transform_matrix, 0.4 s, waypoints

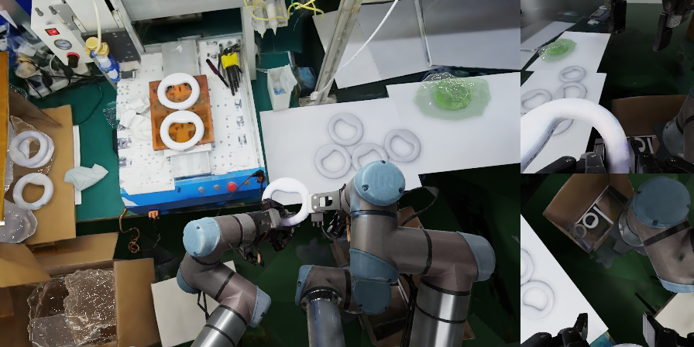R 222 -301 373, 0 0 -100, -50 87 0, 60. L 273 -202 294, -16 -72 -68, -97 22 -1, 28. Camera 197 -60 1220, 24 -14 -96, -49 -87 0
right matrix: -0.865 -0.501 -0.004 0.222 -0.501 0.865 0.003 -0.301 0.002 0.004 -1.000 0.373; gripper: 0.060
left matrix: -0.160 -0.975 -0.156 0.273 -0.657 0.223 -0.720 -0.202 0.736 -0.013 -0.676 0.294; gripper: 0.028

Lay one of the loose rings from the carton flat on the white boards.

right matrix: -0.865 -0.502 -0.004 0.222 -0.502 0.865 0.003 -0.301 0.002 0.004 -1.000 0.373
left matrix: -0.360 -0.882 -0.304 0.148 -0.657 0.471 -0.588 -0.239 0.662 -0.012 -0.749 0.327; gripper: 0.000
